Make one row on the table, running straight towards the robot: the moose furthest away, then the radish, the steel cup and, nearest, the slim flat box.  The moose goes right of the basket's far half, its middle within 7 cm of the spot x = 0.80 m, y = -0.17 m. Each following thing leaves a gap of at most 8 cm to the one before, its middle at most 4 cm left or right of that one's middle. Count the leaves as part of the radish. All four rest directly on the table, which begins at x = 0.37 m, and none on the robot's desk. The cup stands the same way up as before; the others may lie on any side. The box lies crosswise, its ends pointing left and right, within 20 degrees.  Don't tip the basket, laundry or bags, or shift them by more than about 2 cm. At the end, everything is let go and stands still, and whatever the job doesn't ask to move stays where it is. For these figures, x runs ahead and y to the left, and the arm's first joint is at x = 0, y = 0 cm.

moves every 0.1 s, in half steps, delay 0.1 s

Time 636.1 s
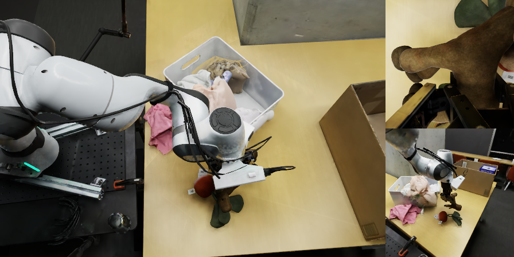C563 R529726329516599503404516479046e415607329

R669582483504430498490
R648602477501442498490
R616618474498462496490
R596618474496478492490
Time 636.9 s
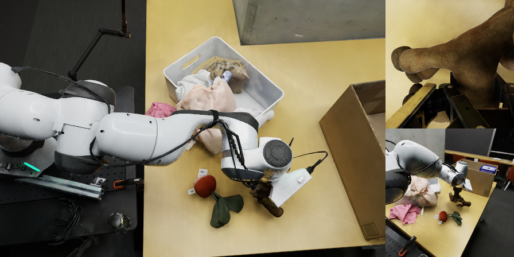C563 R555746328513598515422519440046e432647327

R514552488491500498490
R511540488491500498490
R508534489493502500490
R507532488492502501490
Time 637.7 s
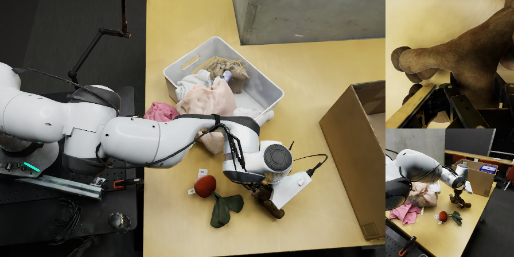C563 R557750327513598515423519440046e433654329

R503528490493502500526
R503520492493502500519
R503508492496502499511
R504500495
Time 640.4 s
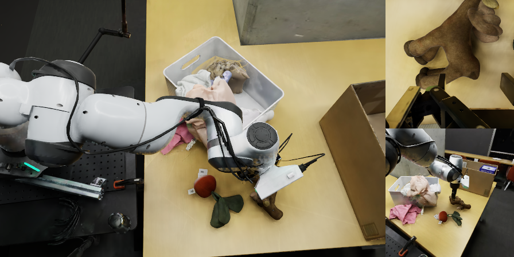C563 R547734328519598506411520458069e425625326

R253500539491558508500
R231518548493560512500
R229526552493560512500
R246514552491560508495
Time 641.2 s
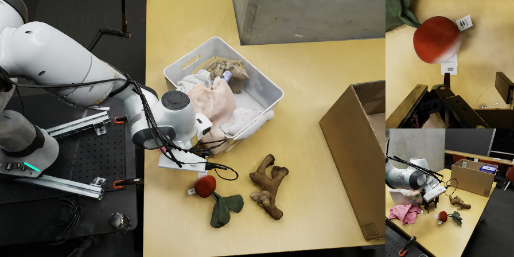C563 R489736337510599487403512520059e401591342

R320484573493562500500
R325488580493562500495
R330490583492564501495
R334490587491564506494
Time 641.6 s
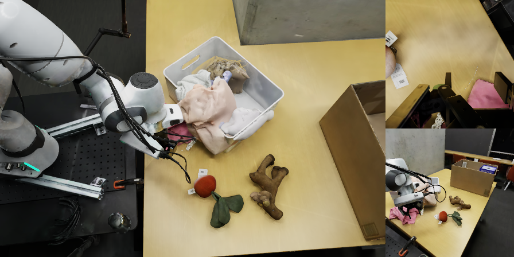C563 R463736349503598482415512551055e389583349

R339490590490562507500
R348492599492562507500
R352494607494564508500
R357498613494564508495
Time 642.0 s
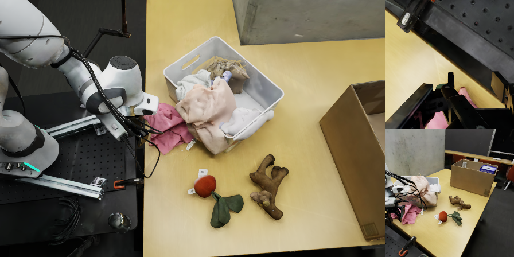C563 R440737363493598479437512576052e380580354

R361500619496562509495
R367502623496560509495
R369502627496560509500
R375504626497558510500
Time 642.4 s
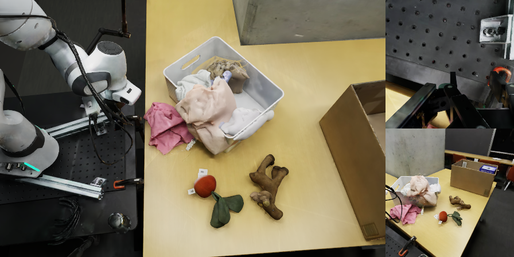C563 R420739381483597483465511593046e374579359

R376504625497558510500
R390506613499552512500
R400506603500546510500
R420508582500536510495
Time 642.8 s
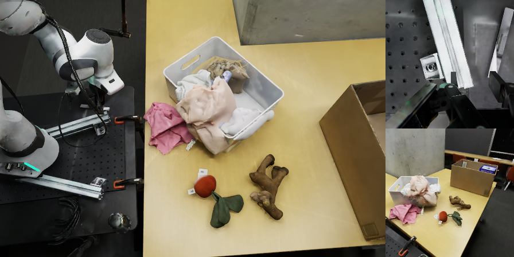C563 R403741398475596488494511599045e371579364

R436508570501528508495
R455506554502518507500
R468506546502514504500
R480504537503508502500
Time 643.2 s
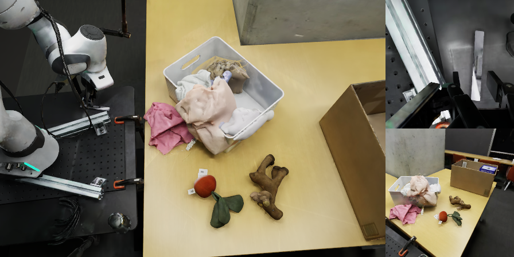C563 R394741405471595491509512599040e371579366

R486504532
R490502527
R491502526
R492502524
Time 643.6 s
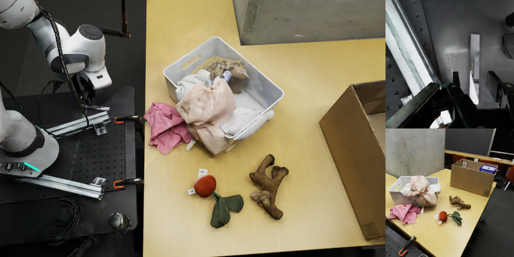C563 R393742406471595492512512599040e371579367

R492502524
R493502522
R495500516
R498500509
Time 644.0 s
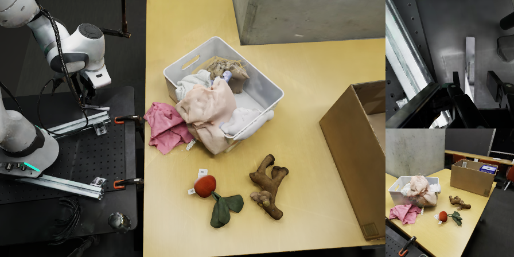C563 R392742409470595493512511599040e371580368

hold
hold
hold
hold
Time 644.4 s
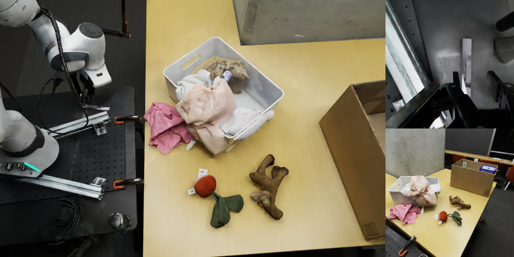C563 R392742410470595494512510599040e372580368

hold
hold
hold
hold
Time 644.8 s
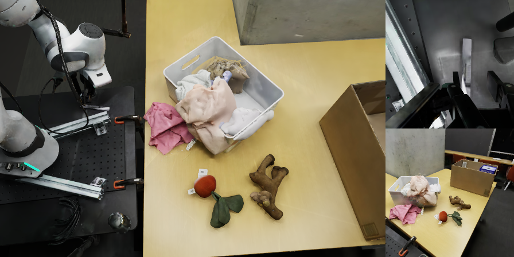C563 R392742410470595494511510599040e372580368

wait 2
R502510497
R504520495
R504542495
R503562492499498502500
R499570492
R498570493
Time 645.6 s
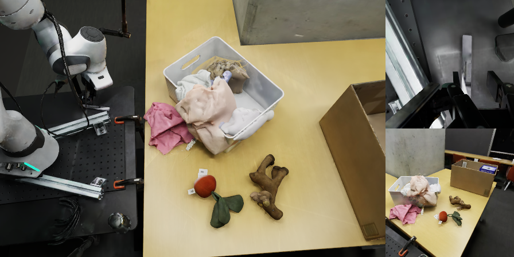C563 R392747409471595494511509599040e378582370

R497560500
R498550506
R498538509
R498530509
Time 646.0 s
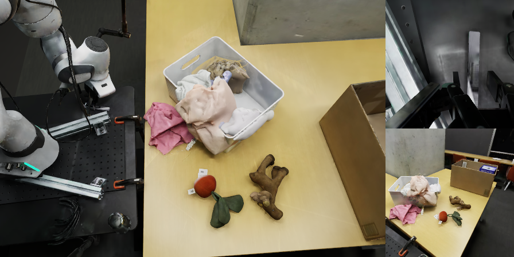C563 R392754408469595494510509599040e387586374

R500522507
R500518507
R501516506
R499514504
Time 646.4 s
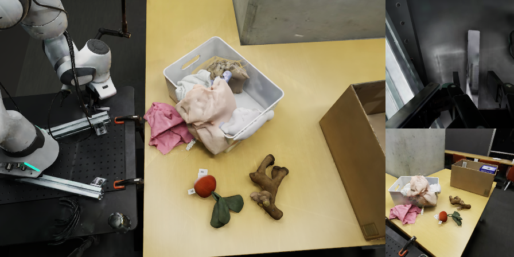C563 R392756408469595494510509599040e390589375

R499514504
R499512504
R499512504
R500512503
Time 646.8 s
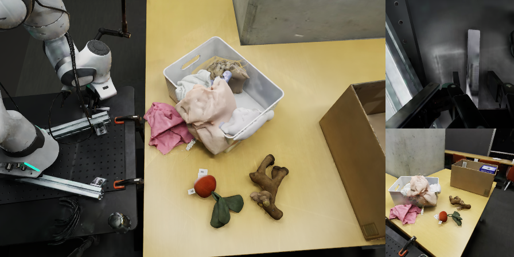C563 R392757408469595494510509599040e391589376

R500514503
R500514503
R499512504
R500500500500500500500
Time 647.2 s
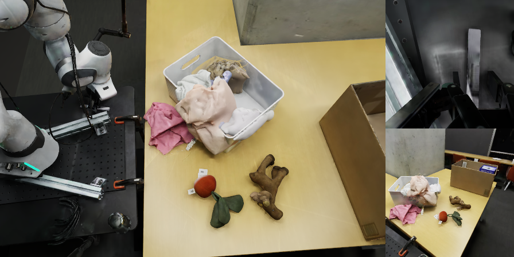C563 R392758408469595494510509599040e392590376

hold
hold
hold
R500500500500500500488
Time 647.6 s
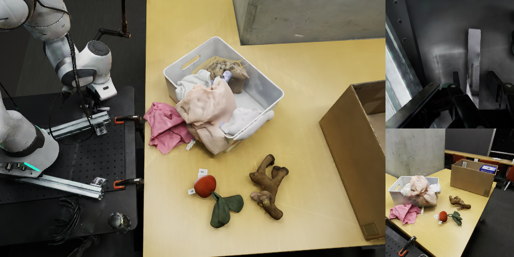C563 R392758408469595494510509599040e392590377

R500500500500500500488
R500496500500500500463
R498494499500500500472
R497494500500500500473
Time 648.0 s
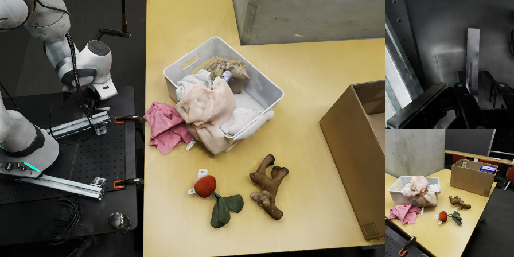C563 R392758408469595494510509599023e392590377

R497494500500500500482
R497494500500500500485
R497494500500500500485
R497484500500500500485
R497472500
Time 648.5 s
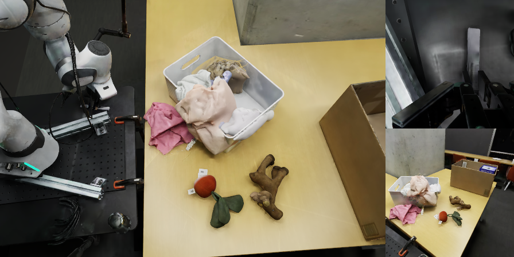C563 R392758408469595494510509599016e391589376

R497444498
R496418492
R495406489
R498400486
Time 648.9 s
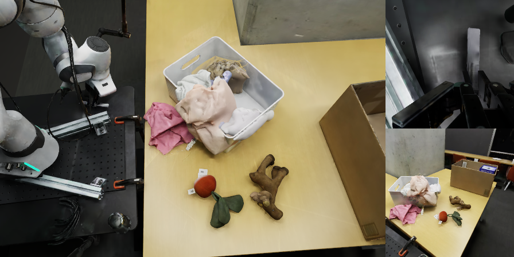C563 R392752410468595496511508599016e386586373

R497416483
R496434482
R494458481
R493476482
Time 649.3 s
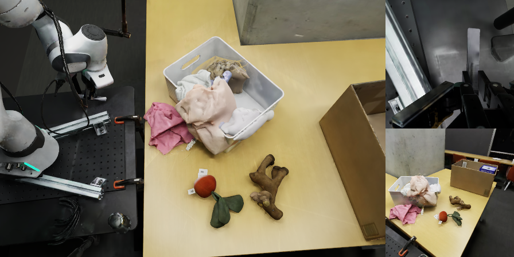C563 R393742410470595496511508599016e373580368

R491488486
R491492488
R492494491
R495494494
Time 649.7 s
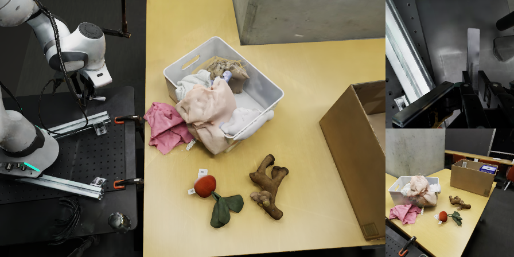C563 R392740409470595495510508599016e369579366

R498496496
hold
hold
hold
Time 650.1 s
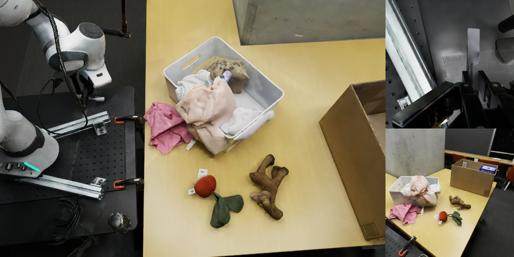C563 R392739408469595494510509599016e368579366

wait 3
R506500492500504500490
R512500484500508500490
R528498461500516500490
R543498442500522500490
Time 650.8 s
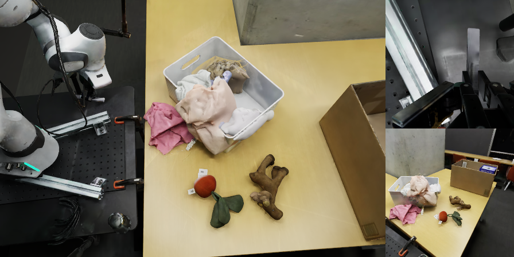C563 R393739407469595495512509599016e368578365

R564496413500534500490
R577494392500542500490
R590492375500550500490
R596492362500554500490
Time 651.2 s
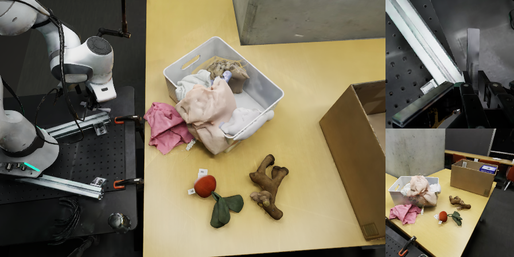C563 R402739395469595501530509595016e368578362

R599492355497554500490
R600494350497554500490
R603494353496554502490
R607494355496554502490
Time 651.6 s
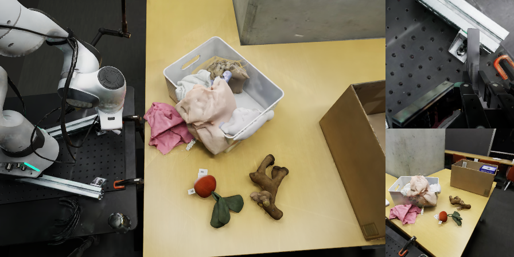C563 R416737373471595510556508582016e370578355

R609498354498556503490
R611504353496556505490
R610510350495558506490
R611514348494558508490
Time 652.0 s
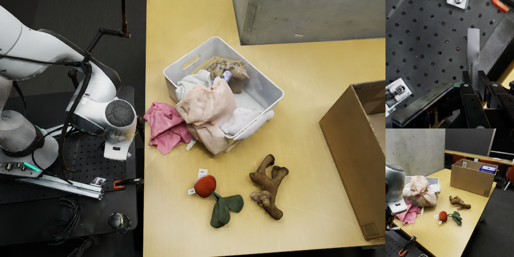C563 R431734352477595519578506562016e374578349

R610518347496558509490
R611522346496558509490
R606536352496556509490
R603548360497556510490
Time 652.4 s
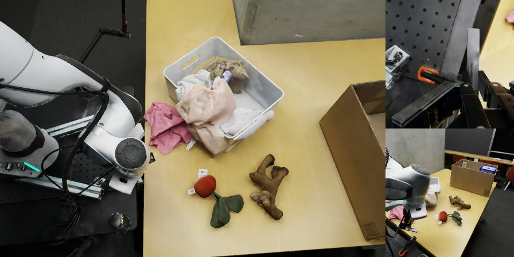C563 R447732330484596525593506537015e383582342

R587570385498548509490
R571588406498538509490
R547600436498526509490
R532604456498518509490
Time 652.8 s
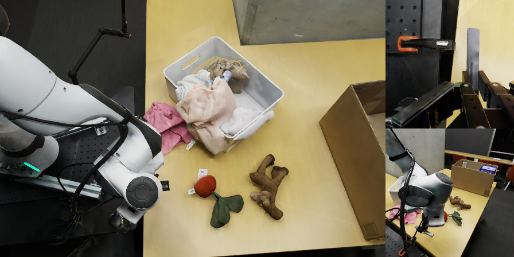C563 R458737314489595528598507516015e394588335

R521596471497512508490
R517586477494508505490
R514574481493504502490
R513564482493504500490
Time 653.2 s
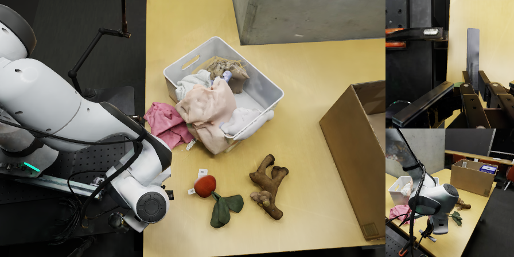C563 R460747312487594530599510512015e403594331

R512554484493502500490
R510548483494502501490
R507544483
R509542482
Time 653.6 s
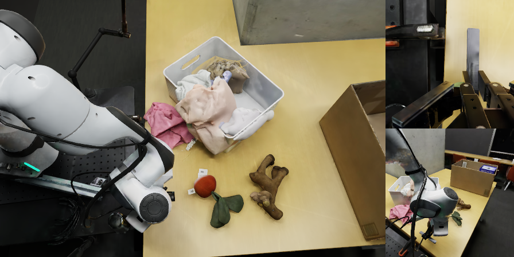C563 R460751312486594530599511511016e406597331

R506540482494502498490
R506538482494502498490
R505536484494502498490
R505534484
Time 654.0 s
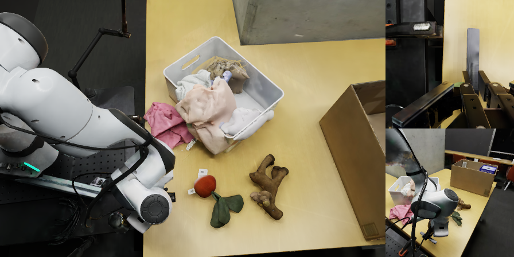C563 R461753312487594530599511510016e407598330

R505534484
R505532484
R505532484494500501517
R502528487494500501517
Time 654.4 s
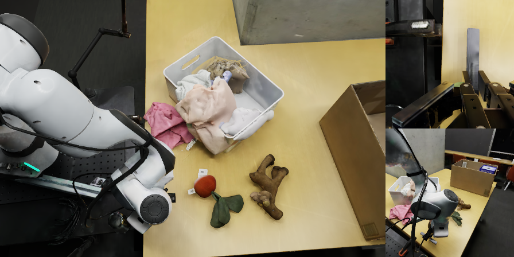C563 R461754311487595529599510510016e407598330

R503522490497500500517
R502512494497500500509
R502502497
R501496498
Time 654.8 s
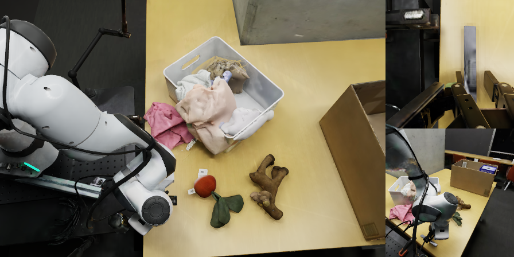C563 R461758310487595528599511510033e410601329

R500494500
R497494500
R496494502
R496494502
R496494502
R496494502
R496494502
R496494502
R495496504
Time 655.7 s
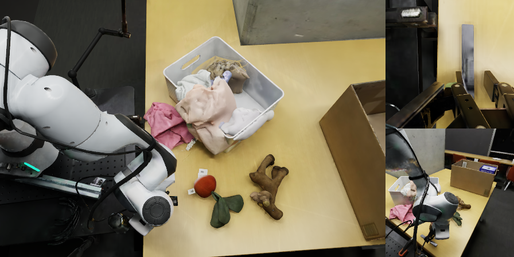C563 R462757309488595528599510510033e410601329

R493498502
R493498502
R494498501
R496498499
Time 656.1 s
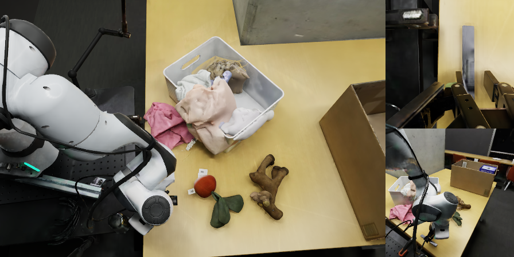C563 R462757310487595528599510510033e409600329

hold
hold
hold
hold
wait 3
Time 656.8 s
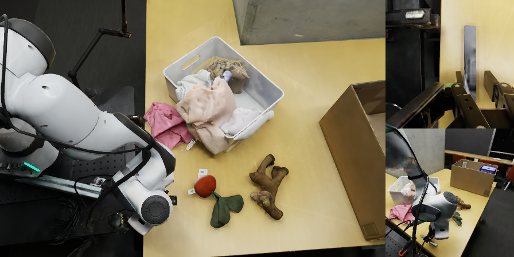C563 R461757310487595527599511510033e409600330

hold
R502488501
R502476501
R498446499
R493418500
R471402481500496497512
R449394465496492495512
